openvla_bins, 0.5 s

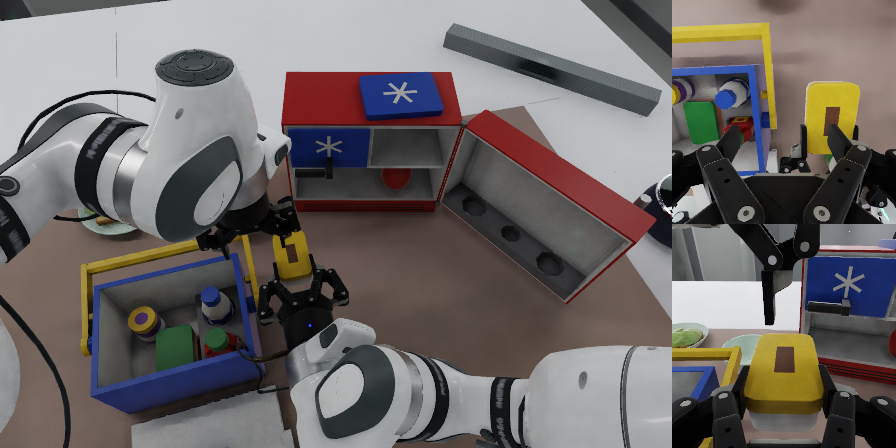R -70 68 715, -25 -67 70, 97 -21 15, 57. L -127 40 682, 0 54 84, 97 -19 12, 85. Camera 834, 0 -55 -83

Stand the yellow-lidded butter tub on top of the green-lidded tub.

128 128 128 128 128 128 48 149 122 138 127 126 127 245
